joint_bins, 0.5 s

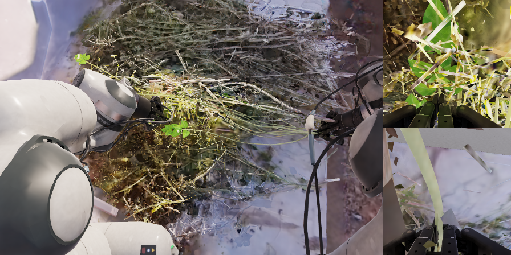R joints -6 24 -16 -120 42 117 32, 501 -296 90, -7 57 -82, -99 -12 0, 10. L joints 13 -7 3 -152 -47 142 -29, 433 266 168, 23 -41 -88, 96 -7 28, 5. Camera 65 -4 915, 42 19 -89, 22 -97 -11

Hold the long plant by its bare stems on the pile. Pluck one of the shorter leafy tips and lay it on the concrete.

128 128 128 128 128 128 128 0 131 113 128 129 143 116 112 13
